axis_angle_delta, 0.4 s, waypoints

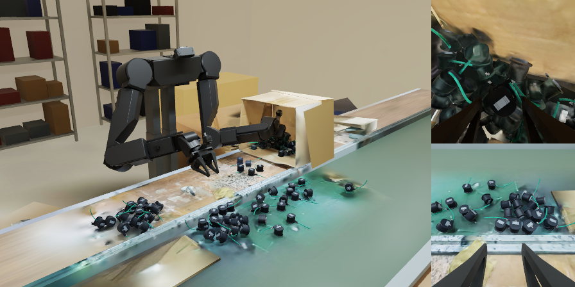R 466 -165 127, 85 0 -53, 0 -100 0, 42. L 279 461 79, -22 75 -63, 96 28 0, 48. Camera 1408 -997 700, -70 63 -34, 67 74 0

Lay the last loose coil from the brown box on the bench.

right position: 0.0 0.0 0.0; rotation: -0.32 0.66 0.68 0.1; gripper: 4.2
left position: -0.1 0.4 0.1; rotation: 0.70 0.49 0.53 0.6; gripper: 4.9
